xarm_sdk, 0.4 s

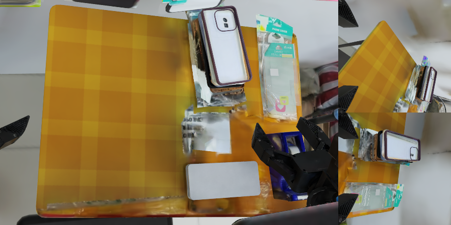R 293 -252 125, 77 9 -64, 11 -99 -1, 93. L 344 247 139, 45 -65 -62, -82 -57 0, 98. Camera 154 194 903, 19 -27 -94, -6 -96 27
right.set_servo_cartesian([293.0, -252.0, 124.6, -179.3, -50.5, 5.7])
right.set_gripper_position(766)
left.set_servo_cartesian([343.6, 246.6, 139.4, 179.7, -51.8, -54.9])
left.set_gripper_position(813)

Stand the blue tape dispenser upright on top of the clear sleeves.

right.set_servo_cartesian([247.4, -276.4, 115.4, -179.7, -50.0, 4.9])
right.set_gripper_position(762)
left.set_gripper_position(811)
